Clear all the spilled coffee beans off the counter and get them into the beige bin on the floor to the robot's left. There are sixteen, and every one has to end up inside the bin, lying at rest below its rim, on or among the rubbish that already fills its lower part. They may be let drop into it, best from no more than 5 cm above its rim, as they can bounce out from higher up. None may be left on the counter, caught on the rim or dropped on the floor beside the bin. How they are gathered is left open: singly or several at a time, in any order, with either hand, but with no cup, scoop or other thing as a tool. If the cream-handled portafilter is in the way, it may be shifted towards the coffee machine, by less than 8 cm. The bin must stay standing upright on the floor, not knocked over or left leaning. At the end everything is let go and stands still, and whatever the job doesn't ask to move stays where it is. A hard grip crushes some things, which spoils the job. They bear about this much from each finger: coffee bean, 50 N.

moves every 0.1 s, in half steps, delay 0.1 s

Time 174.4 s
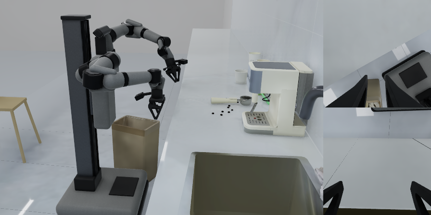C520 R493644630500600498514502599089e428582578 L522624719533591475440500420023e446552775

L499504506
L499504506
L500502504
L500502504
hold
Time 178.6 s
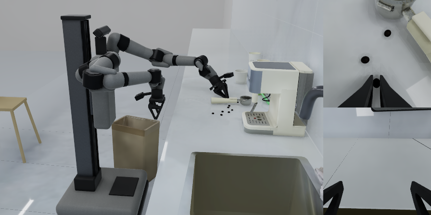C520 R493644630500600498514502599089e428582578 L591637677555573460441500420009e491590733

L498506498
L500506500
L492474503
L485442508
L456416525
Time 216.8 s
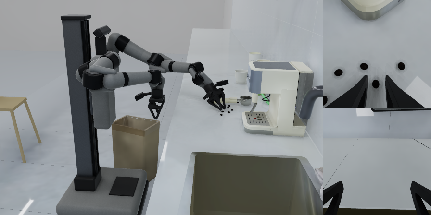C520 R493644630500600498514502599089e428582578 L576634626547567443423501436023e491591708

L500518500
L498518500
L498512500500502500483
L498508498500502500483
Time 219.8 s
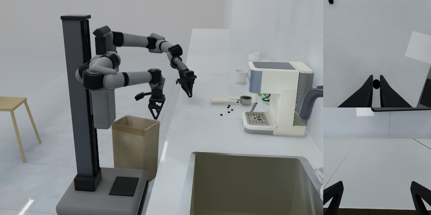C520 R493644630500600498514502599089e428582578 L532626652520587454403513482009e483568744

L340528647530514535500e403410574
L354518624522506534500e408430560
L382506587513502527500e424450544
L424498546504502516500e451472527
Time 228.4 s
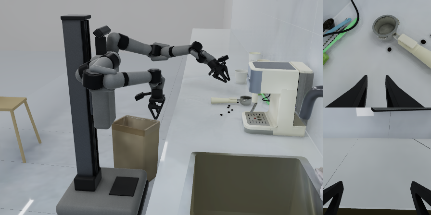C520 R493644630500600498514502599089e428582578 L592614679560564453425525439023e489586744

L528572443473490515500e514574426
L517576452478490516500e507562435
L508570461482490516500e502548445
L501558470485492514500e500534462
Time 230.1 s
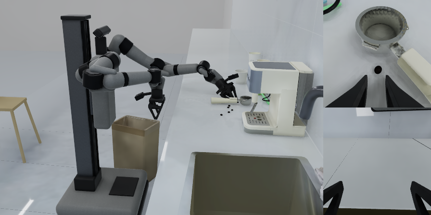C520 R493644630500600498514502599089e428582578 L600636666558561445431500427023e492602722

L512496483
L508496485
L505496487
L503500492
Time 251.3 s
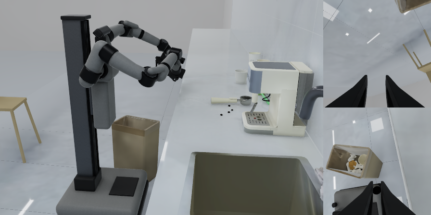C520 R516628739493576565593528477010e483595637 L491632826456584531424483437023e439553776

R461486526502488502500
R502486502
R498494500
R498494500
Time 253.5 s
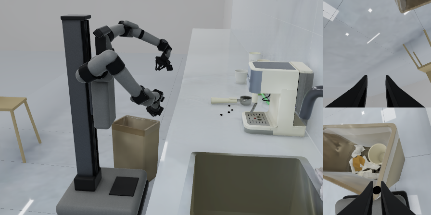C520 R482700764486576564590537476010e469627660 L491632826455584531424483437023e439553776

R403564576512496483500e440540563
R430532564512496485500e453524549
R460510544509498489500e471512531
R486500522505500493500e487504513
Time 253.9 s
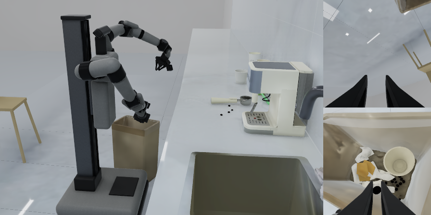C520 R463713776490573568593530481010e459635670 L491632826455584531424483437023e439553776

R501498508
hold
hold
hold
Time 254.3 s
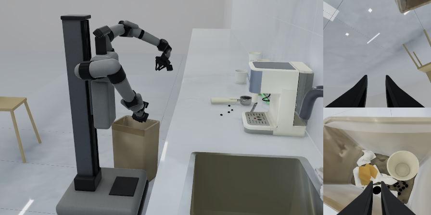C520 R462713778492572569594529481010e458636671 L491632826455584531424483437023e439553776

R502460502500498498515
R502420500500498498515
R520398478500496496512
R547406449497494494500
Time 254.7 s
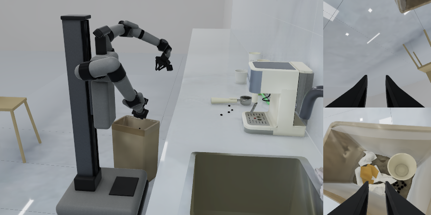C520 R462703778492572569594528482022e461633668 L491632826455584531424483437023e439553776

R564428421491492491500
R564434417489492489500
R560424423491492491500e541454429
R557414430493490491500e533452432
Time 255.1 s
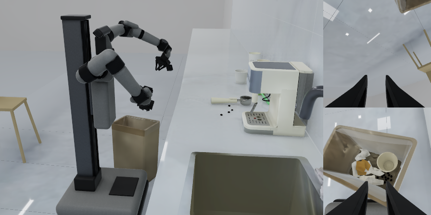C520 R473686766493574566597521486023e471624655 L491632826455584531424483437023e439553776

R555416430495490492500
R555422426493490493500
R557420426493492493500
R555414428493492491500
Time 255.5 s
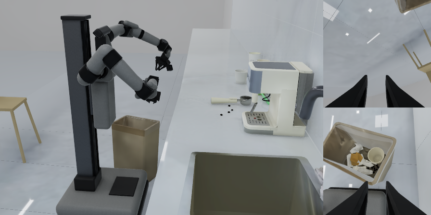C520 R485668754493577564599515492023e477613643 L491632826455584531424483437023e439553776

R553414428493492493500
R555416428493490493500
R555416428493490493500
R555414428491492491500
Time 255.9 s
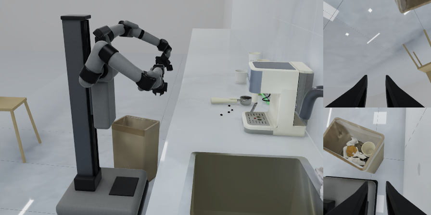C520 R495651741493579561599510498023e480597632 L491632826455584531424483437023e439553776

R559412427493492489500
R557412430493492489500
R557412428493492491500
R555410432495492490500
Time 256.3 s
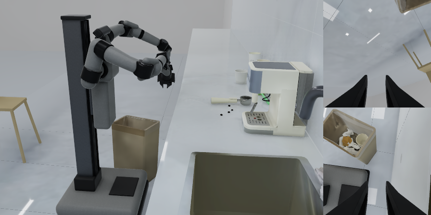C520 R506634727494582557600505503023e477581624 L491632826455584531424483437023e439553776

R536444458497494492500
R512480483
R494500501
R492502501
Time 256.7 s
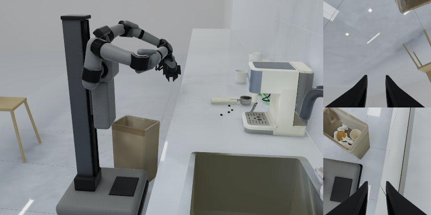C520 R513623720498583556600499505023e474572619 L491632826455584531424483437023e439553776

R494500501
R494500501
R496500500
hold
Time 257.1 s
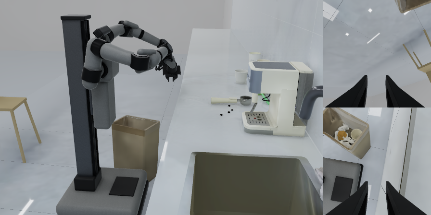C520 R513623720497583556600500506023e474572619 L491632826455584531424483437023e439553776

hold
hold
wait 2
R563498451500528502500e494508481
R682504322499586506500e478524440
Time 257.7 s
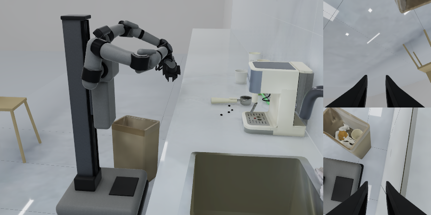C520 R513623720497583556600500505023e473572618 L491632826455584531424483437023e439553776

R666506334498578504500e480520446
R672532239491596511500e466524429
R601536274494578517500e472524445
R575520335495554509500e480514462
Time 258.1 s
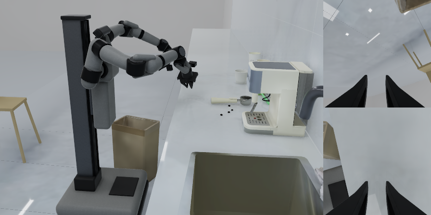C520 R543625685522584549588504453023e470576609 L491632826455584531424483437023e439553776

R519516434496518504500
R492502515
R493500513
hold
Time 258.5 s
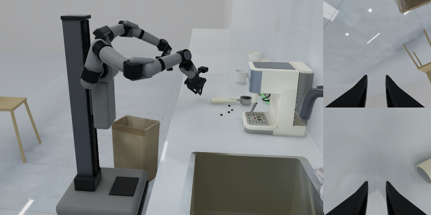C520 R550627669528586543579505439023e467578605 L491632826455584531424483437023e439553776

hold
hold
R547498447503522494500e499512492
R629506312506570481500e491540475
R612510325505562485500e492536477
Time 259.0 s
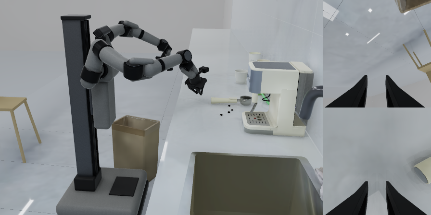C520 R555626664535583543573504432023e467579604 L491632826455584531424483437023e439553776

R592546241501578490500e480544466
R559550277501568492500e485546473
R534536342500548496500e490530483
R498524442496514502500
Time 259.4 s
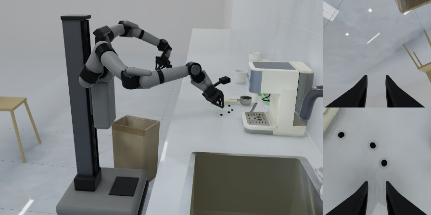C520 R573631619558578521533501406023e465587599 L491632826455584531424483437023e439553776

R501504512
R503494512
R502496502
R502496500
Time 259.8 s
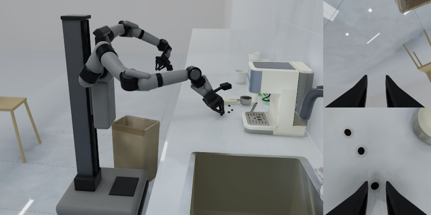C520 R573634616558580519530501405023e464588598 L491632826455584531424483437023e439553776

R502496502
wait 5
R500508502
R503516506
R502520504
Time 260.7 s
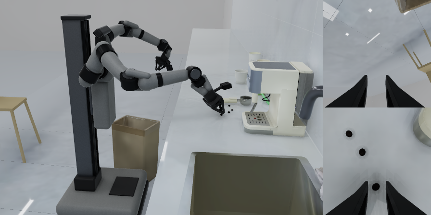C520 R573633616558579519530500405023e464588598 L491632826455584531424483437023e439553776

R502520502
R500526496
R497526494
R498516496498502500484
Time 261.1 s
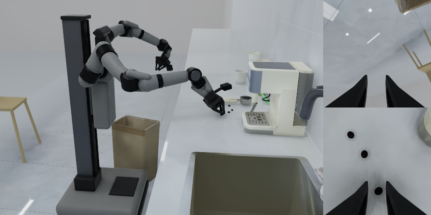C520 R574635617559579519531501405023e465590599 L491632826455584531424483437023e439553776

R500510496498502500484
R500506496500502500491
R500506498
R500506498
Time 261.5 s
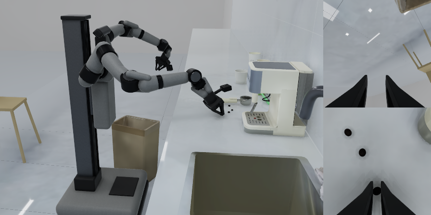C520 R574636617559579518530500405010e465590599 L491632826455584531424483437023e439553776

R498506498
R494474505
R489442511
R468420542
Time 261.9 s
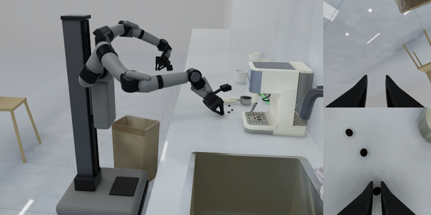C520 R573636618558579519530501405010e465590598 L491632826455584531424483437023e439553776

R456404559
R468438544
R489482509
R499500486
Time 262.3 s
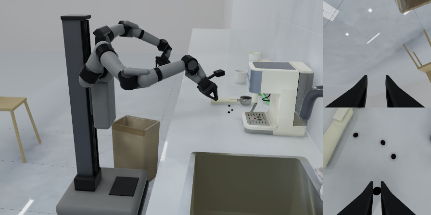C520 R567621629559578520532500405010e463587597 L491632826455584531424483437023e439553776

R497504488
R497504490
R497504490
R499502494
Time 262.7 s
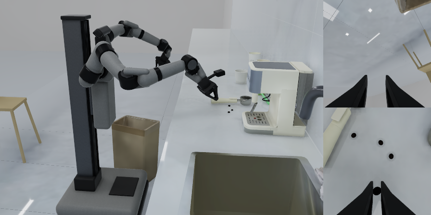C520 R567621628559578519531500405010e463587597 L491632826455584531424483437023e439553776

R500500496
hold
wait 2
R494506561504484502500e509502511
R464522717519448506500e532510537
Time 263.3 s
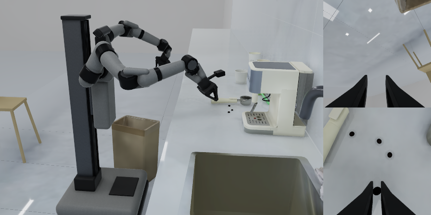C520 R567622628559579520531500405010e464587598 L491632826455584531424483437023e439553776

R391532900536404514500e558520574
R405510824531424509500e549516563
R330482836535412512500e548510575
R248478820534400521500e545502588
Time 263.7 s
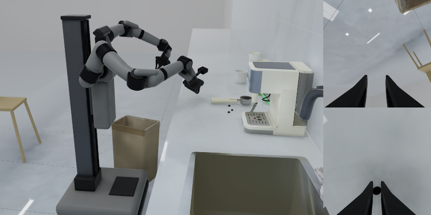C520 R549628685531576557572521433010e472591609 L491632826455584531424483437023e439553776

R279494754524418518500e538508574
R275470694524428516500e529506569
R359476597515456510500e514496541
R388494568507466509500e511500531
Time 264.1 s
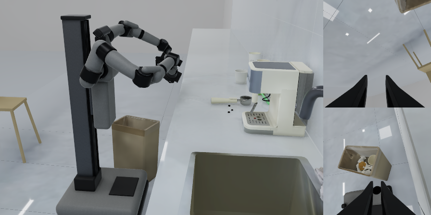C520 R508627729488567573591538481010e477591620 L491632826455584531424483437023e439553776

R457482531506488503500
R504488504
hold
R500496502
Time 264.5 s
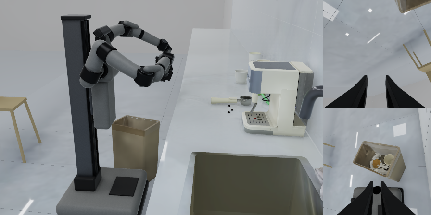C520 R497626735477564573591541492010e479591624 L491632826455584531424483437023e439553776

R500496502
R500496502
hold
hold
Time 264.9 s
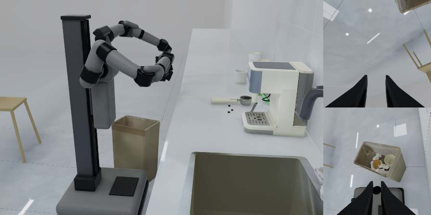C520 R497626735477564573591541492010e479592624 L491632826455584531424483437023e439553776

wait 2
R504510504e500508504
R513542513500506502500e503528512
R523588526501512506500e502556524
R516638541499516510500e500584540
R501676550495516511500e493604553
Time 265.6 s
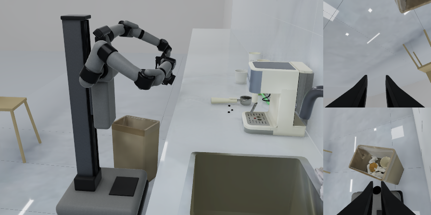C520 R502636738482563575589543486010e479598627 L491632826455584531424483437023e439553776

R478694563495514509500e483614566
R449704574495510507500e470618578
R418700583494508503500e457614587
R395678589494504497500e447604592
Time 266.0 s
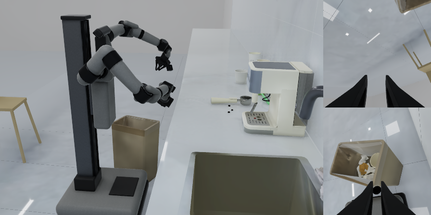C520 R499677748487567574585546473010e475619639 L491632826455584531424483437023e439553776

R379646597497498492500e440588595
R380610601501496488500e435572593
R389578596505494485500e437554587
R403546591506494485500e444536576
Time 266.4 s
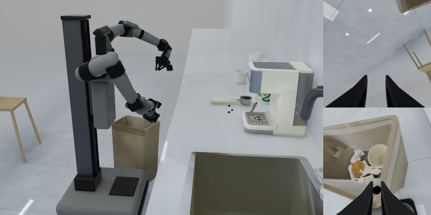C520 R477707764492570571587539471010e464635655 L491632826455584531424483437023e439553776

R424522578506496483500e453522565
R446504562506496485500e465512550
R468496542505496491500e479506530
R490494519e491502513
